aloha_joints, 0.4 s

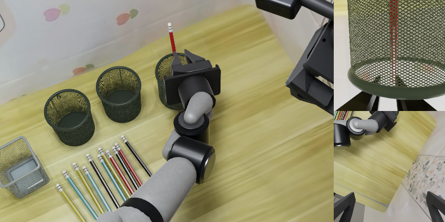R joints -105 54 -79 -105 106 71 12, 397 -150 412, 31 1 -95, 62 -76 20, 89. L joints -43 -3 -78 -48 -113 19 -40, 627 -71 120, 95 -10 -31, 10 99 0, 18. Camera 189 111 872, 40 -14 -90, -33 -94 0
[-0.758, -0.045, -1.368, -0.844, -1.973, 0.337, -0.701, 0.20, -1.839, 0.934, -1.386, -1.835, 1.855, 1.234, 0.214, 0.99]

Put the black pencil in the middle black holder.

[-0.763, -0.042, -1.369, -0.848, -1.969, 0.341, -0.702, 0.21, -1.836, 0.943, -1.388, -1.844, 1.847, 1.230, 0.211, 1.00]
